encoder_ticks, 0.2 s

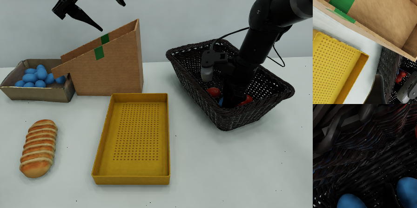R joints 10 149 -108 13 52 -74, 475 -154 25, 3 15 -99, 97 -24 -1, 41. L joints -11 127 -113 -30 61 -34, 511 121 244, 28 -49 -83, 47 -68 56, 63. Camera 29 13 416, 75 2 -66, 1 -100 -2
2161,3742,814,2197,2639,1201,41,1928,3490,766,1707,2740,1665,63

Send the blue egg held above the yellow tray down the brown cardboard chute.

2161,3742,814,2197,2639,1201,25,1945,3470,831,1634,2729,1670,64
